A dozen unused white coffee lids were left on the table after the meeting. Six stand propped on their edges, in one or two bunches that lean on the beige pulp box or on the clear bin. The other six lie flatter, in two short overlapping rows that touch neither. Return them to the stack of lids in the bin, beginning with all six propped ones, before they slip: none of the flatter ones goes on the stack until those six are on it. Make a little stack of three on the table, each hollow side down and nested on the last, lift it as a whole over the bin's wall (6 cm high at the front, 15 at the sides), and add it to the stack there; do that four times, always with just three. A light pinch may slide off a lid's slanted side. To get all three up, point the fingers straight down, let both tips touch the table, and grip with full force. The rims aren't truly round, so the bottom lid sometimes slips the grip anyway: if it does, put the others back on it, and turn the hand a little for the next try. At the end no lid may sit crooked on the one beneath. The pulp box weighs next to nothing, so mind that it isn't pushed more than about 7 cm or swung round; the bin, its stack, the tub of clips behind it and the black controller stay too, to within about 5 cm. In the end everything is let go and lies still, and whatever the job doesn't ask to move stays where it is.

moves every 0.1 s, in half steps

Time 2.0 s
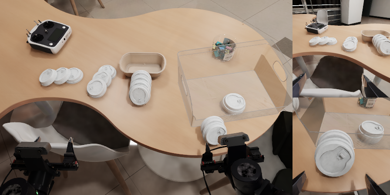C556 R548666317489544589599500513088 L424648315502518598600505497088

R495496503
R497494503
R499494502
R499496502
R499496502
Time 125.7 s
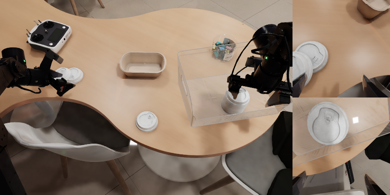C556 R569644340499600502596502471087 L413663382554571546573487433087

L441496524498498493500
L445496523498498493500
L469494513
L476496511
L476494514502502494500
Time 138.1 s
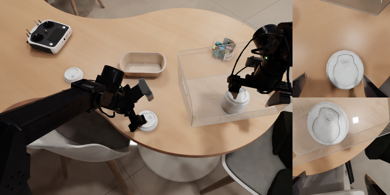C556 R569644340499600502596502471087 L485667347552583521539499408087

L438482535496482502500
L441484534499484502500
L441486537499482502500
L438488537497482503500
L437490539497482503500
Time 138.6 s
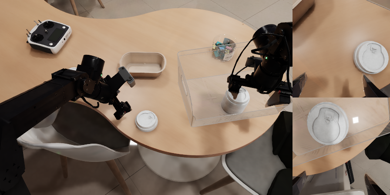C556 R569644340499600502596502471087 L469663357547584528554498416087

L436496538495480503500
L436498538495480503500
L437498536495478503500
L437498536496478505500
L436498538497478503500
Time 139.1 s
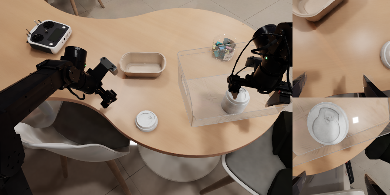C556 R569644340499600502596502471087 L454663367539586533567498426087

L436498538497480503500
L436498538495480503500
L437498536495478503500
L435500535495478503500
L435500535496478502500
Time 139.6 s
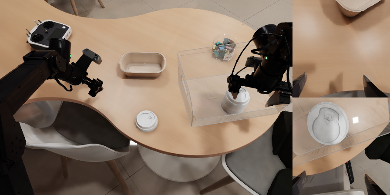C556 R569644340499600502596502471087 L439662377532587537579497439087

L434500536497480503500
L434502536497480503500
L435502535496480505500
L435502535495480503500
L439504533496482502500
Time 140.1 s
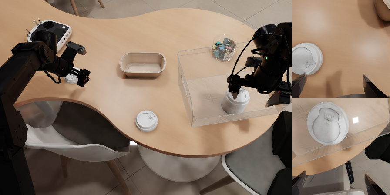C556 R569644340499600502596502471087 L424663386524588540588498452087

L459504518496488502500
L466504513496490502500
L468502517499490502500
L466502519499490502500
L467502515499492502500
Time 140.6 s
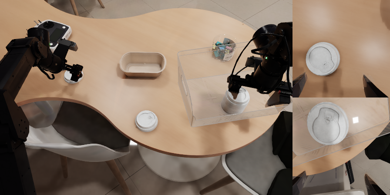C556 R569644340499600502596502471087 L416664391520589541591499459087

L474502510497494500500
L481502508
L483502505499496502500
L485502506
L484500507499496502500
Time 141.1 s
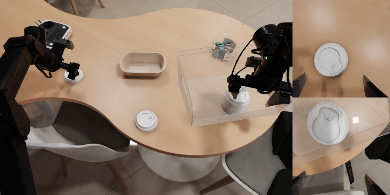C556 R569644340499600502596502471087 L412664394518589541592499461087

L482500506
L485502503497496500500
L492500501
L496500499
hold
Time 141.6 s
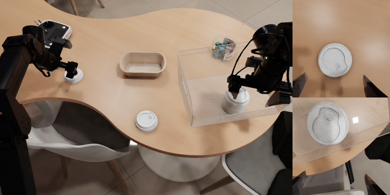C556 R569644340499600502596502471087 L410665394518590540593498463087

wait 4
L501514508
L502528517
L507542523
L510546526
L508540522
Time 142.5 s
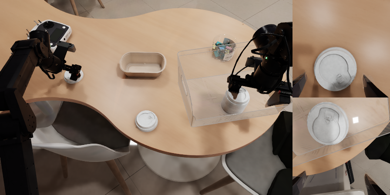C556 R569644340499600502596502471087 L411673398517590539593498464087

L506534515
L504528511
L502530510
L503520505
L504512501
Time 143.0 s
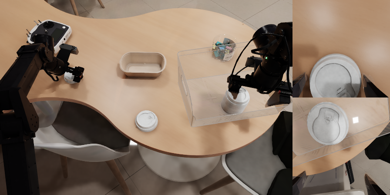C556 R569644340499600502596502471087 L411678400517589541593499464087

L503512497499500502479
L503512497499500502479
L502514494496500502486
L499512494496500502487
L498496493496500502487
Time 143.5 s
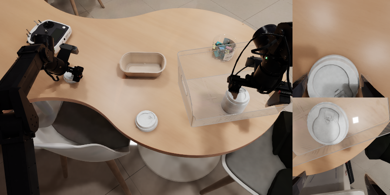C556 R569644340499600502596502471087 L412678401518589542593499464080

L498480493
L501460493
L503440497
L506434502
L510438500
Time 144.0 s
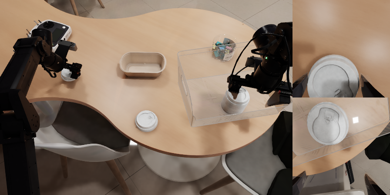C556 R569644340499600502596502471087 L411672398516591538593498465080

L509454502
L506466505507500498490
L504470508508500499490
L502470510508500499490
L504470511510502498490
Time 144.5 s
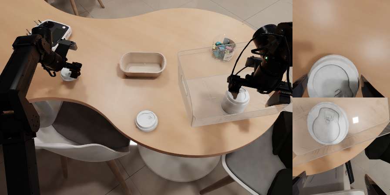C556 R569644340499600502596502471087 L412670398515592537593499464080

L504470511510502498490
L504474511507502498490
L502488507
hold
L501510496
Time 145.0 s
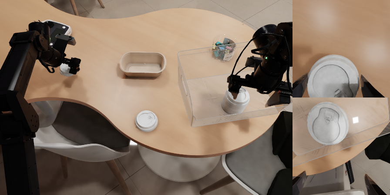C556 R569644340499600502596502471087 L412666399516590541593500464080

L500508497
L500506500
hold
hold
hold
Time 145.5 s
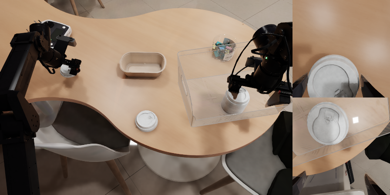C556 R569644340499600502596502471087 L413667399517590540593499464080

hold
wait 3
L516500487
L532500474500504500490
L548490467503506500490
L558480467507508501490
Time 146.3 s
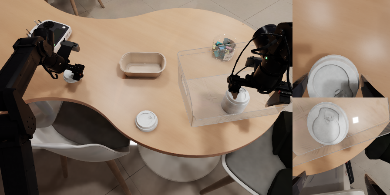C556 R569644340499600502596502471087 L418668393518591537592497461080

L561482467507508501490
L558488464506506502490
L556490463506506502490
L553490463506506502490
L553488463504508501490
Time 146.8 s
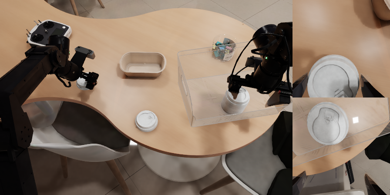C556 R569644340499600502596502471087 L433667382522590537589497454080

L554490462504508501490
L556490460504508501490
L556492460504508501490
L556492460504508501490
L556492460504508501490
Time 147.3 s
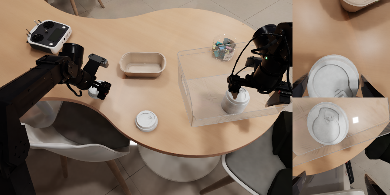C556 R569644340499600502596502471087 L447666372525590536585497448079

L556492460504508501490
L554492459504506501490
L554492459504506501490
L554492459504508501490
L554494459504508501490
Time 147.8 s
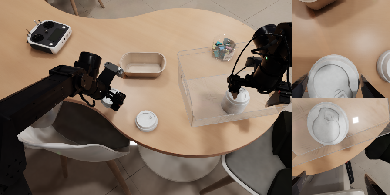C556 R569644340499600502596502471087 L461665361528590535581498441079

L554494459504506501490
L554494459503506500490
L554494459503506500490
L553494458502506501490
L550496458503506503490
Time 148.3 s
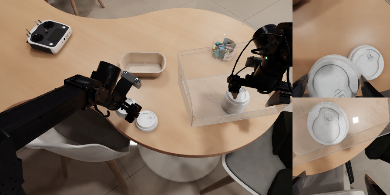C556 R569644340499600502596502471087 L474665350531590532576498435079

L530496473
L525496479503500500490
L524496481503500500490
L525496479
L524496481503502500490
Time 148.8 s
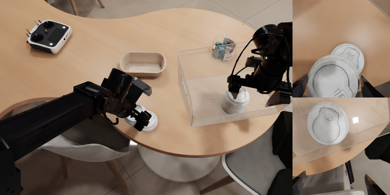C556 R569644340499600502596502471087 L482665343532590531574497433079

L516496487
L513496490
L509496492504500501490
L510496490
L509496492
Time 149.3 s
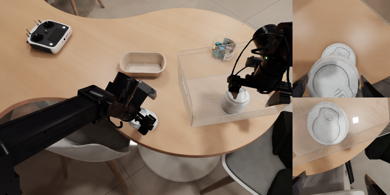C556 R569644340499600502596502471087 L485664340532589531573498432079

L509498492
L507498495
L504498498
L502496501
L499496502
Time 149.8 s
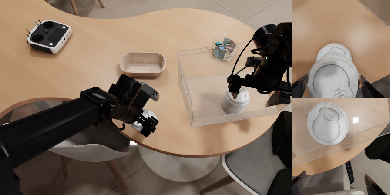C556 R569644340499600502596502471087 L486664339532589531573498432079

L499496502
L499496502
L499496502
hold
hold
hold
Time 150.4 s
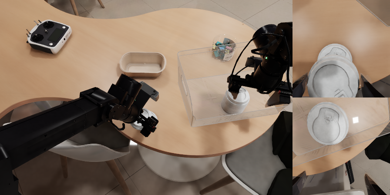C556 R569644340499600502596502471087 L486664339532589533574499432079

hold
L508514512499502502490
L517528524
L520540526
L517544524
L512538517
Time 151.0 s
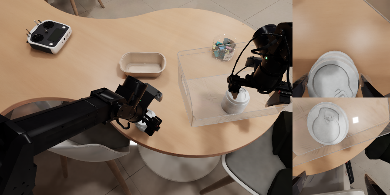C556 R569644340499600502596502471087 L489671343531590532574499432079

L507532511
L502518504
L500510500
R480502489500498500500 L500506500499500502514
R462506480502494501500 L499506502499500502509
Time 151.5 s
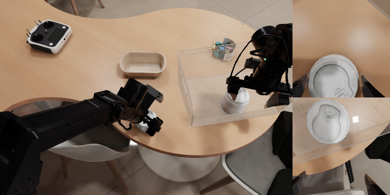C556 R567645339499600501596501473087 L490674344531589533574499432083

R443504474504490501500 L500506500499500502507
R436502474509490502500 L500506500
R433502474509490502500 L500482500
R432502476507490504500 L500458500
R431500480506490502500 L476452491500496500500
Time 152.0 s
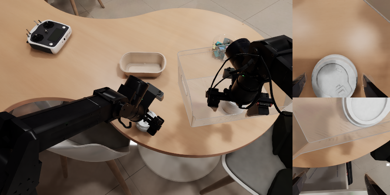C556 R552646332497600504598504483087 L490670344531589532574499432087

R430500481506490502500 L454456480500492500500
R429500483506490502500 L440470472499490502500
R429498486506490502500 L432480473497486503500
R428498490506490502500 L432484473497486500500
R428500493506490502500 L432484473497484500500
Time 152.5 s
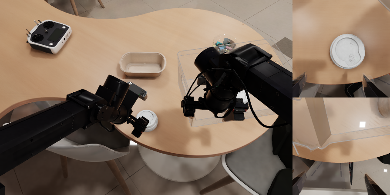C556 R534647328494600507600506493087 L476663338528589535579499439087

R428502500506492502500 L432484473499484502500
R426502502504492501500 L435484472499486502500
R425504506504492501500 L432484473499486502500
R427506507504492501500 L432484473497484500500
R430508513504492501500 L433486471497486500500
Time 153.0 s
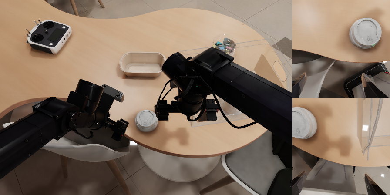C556 R516649328493599508600507502087 L460658333523589538586499450087

R429510517504492501500 L433486471497486500500
R431516521503492500500 L440488472497490500500
R434520524502492501500 L449490474497492500500
R440524529501492498500 L473498483
R445526530501494498500 L492502491
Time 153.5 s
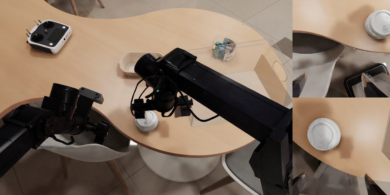C556 R500654334491599509599508509087 L449655329519590540590499457087

R466518516 L502504494
R476516517501496498500 L501504496
R477514522 L501504496
R477520522501496498500 L501504496
R482518516 L501504496
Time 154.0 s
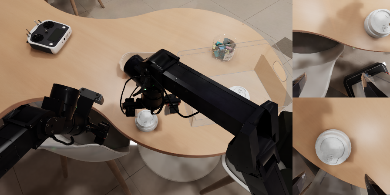C556 R494659339492599508599507511087 L449655328520590539590499457087

R486512514
R488508511500496500500
R490508510
R491508508
R492506509
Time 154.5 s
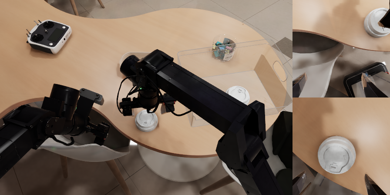C556 R491662342492599508599507512087 L449655328520590539590499457087

R492506509
R494506508500498500500
R497502503
hold
hold
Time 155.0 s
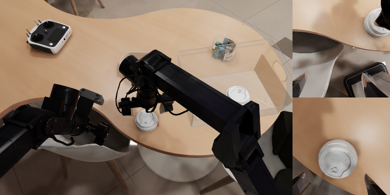C556 R490663343492599508599507513087 L449656328520590539590499457087

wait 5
R497518500503500497500
R496536502504500493500
R495550503505500491500
R492556504506500492500
R496550505504500495500
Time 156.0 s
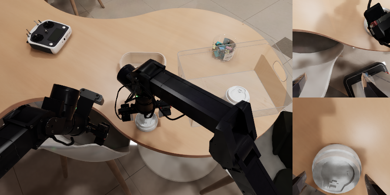C556 R490672343496600509599502514087 L449656328520590539590499457087

R496540505
R498534506
R499534504
R501522506
R501512506
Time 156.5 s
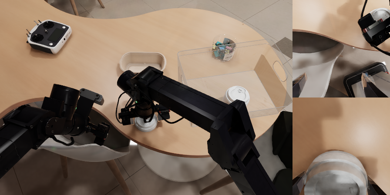C556 R489677343497599510599502515087 L449656328520590539590499457087

R502512504
R502512504
R501512506501502498479
R499512504501502498479
R499512502500502500485
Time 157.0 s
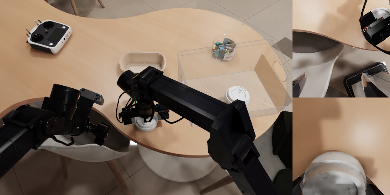C556 R489677343497599511599501514082 L449656328520590539590499457087

R499510502500500500486
R499510502500500500486
R497510500
R497496500
R500480500
R500462500
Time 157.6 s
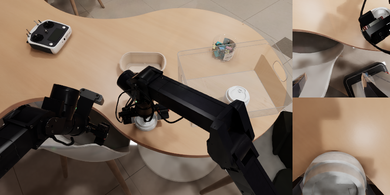C556 R489676344497599511599501514082 L449656328520590539590499457087

R501444496
R502434494
R505436491
R506460489
R507482488
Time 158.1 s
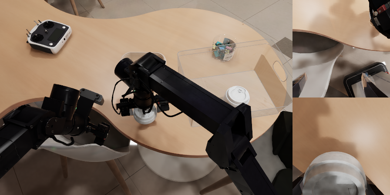C556 R489666344497599511599502513082 L449656328520590539590499457087

R503492490
R501492493
R501492493
R501490493
R499492494
